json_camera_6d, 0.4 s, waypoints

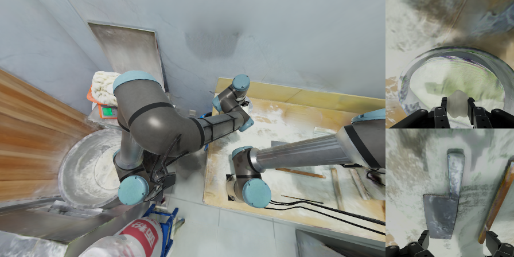R 773 149 630, -58 25 78, -14 91 -39, 87. L 321 -174 777, 33 11 94, -83 -44 34, 33. Camera 754, 0 -39 -92
{"right": {"position": [0.773, 0.149, 0.630], "rotation": [0.805, 0.338, 0.488, -0.144, 0.908, -0.393], "gripper": 0.087}, "left": {"position": [0.321, -0.174, 0.777], "rotation": [-0.454, 0.889, 0.054, -0.828, -0.443, 0.343], "gripper": 0.033}}

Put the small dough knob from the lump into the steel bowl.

{"right": {"position": [0.773, 0.149, 0.630], "rotation": [0.804, 0.339, 0.488, -0.144, 0.908, -0.393], "gripper": 0.088}, "left": {"position": [0.326, -0.173, 0.789], "rotation": [-0.454, 0.890, 0.054, -0.828, -0.443, 0.343], "gripper": 0.057}}
